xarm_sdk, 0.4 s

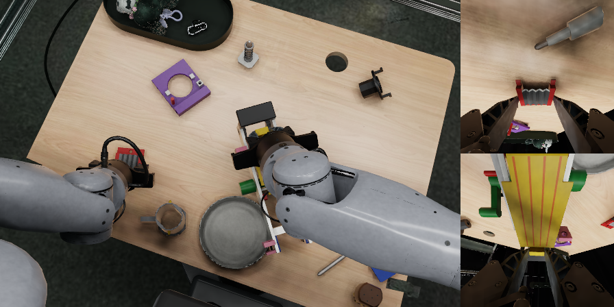R 376 60 136, 52 37 -77, -58 81 0, 24. L 268 303 18, 49 12 -87, -24 97 0, 55. Camera 93 23 937, 27 9 -96, 33 -95 0
right.set_servo_cartesian([376.0, 60.4, 135.9, 179.7, 39.7, -144.7])
right.set_gripper_position(257)
left.set_servo_cartesian([268.3, 302.9, 17.6, -179.8, 30.0, -166.2])
left.set_gripper_position(596)

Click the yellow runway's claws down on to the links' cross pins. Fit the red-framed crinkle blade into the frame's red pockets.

right.set_servo_cartesian([379.2, 62.7, 131.6, 180.0, 40.2, -144.2])
right.set_gripper_position(0)
left.set_servo_cartesian([268.2, 302.8, 17.5, -179.8, 30.0, -166.2])
left.set_gripper_position(158)
